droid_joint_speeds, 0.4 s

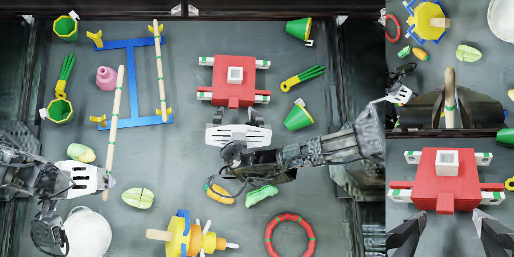R joints 7 16 30 -53 67 -47, 122 -133 65, 75 -3 -66, -4 -100 1, 61. L joints -20 -23 34 10 52 69, -76 147 206, -3 -48 -88, 5 88 -48, 9. Camera -151 -21 908, 26 0 -97, 0 -100 0

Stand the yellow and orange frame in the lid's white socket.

[0.17, -0.10, -0.09, 0.14, 0.21, -0.07, 0.01, 0.00, 0.00, 0.00, 0.00, 0.00, 0.00, 1.00]
